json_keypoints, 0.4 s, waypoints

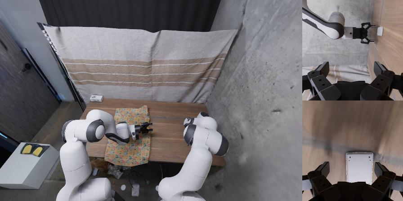R 558 -513 31, 1 0 -100, -98 -22 -1, 85. L 516 -88 190, 21 -98 0, -1 -1 -100, 85. Camera -93 -70 1160, 70 0 -72, 4 -100 3
{"right": {"points": [557.5, -512.5, 151.4, 609.6, -501.4, 31.8, 507.3, -524.0, 31.0]}, "left": {"points": [490.7, 29.6, 189.9, 516.1, -87.9, 137.9, 516.8, -87.3, 242.8]}}

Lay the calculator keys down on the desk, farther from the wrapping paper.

{"right": {"points": [551.1, -508.2, 190.6, 601.4, -496.8, 70.3, 499.1, -519.4, 71.0]}, "left": {"points": [490.8, 29.7, 190.6, 516.1, -87.7, 138.3, 516.8, -87.4, 243.1]}}
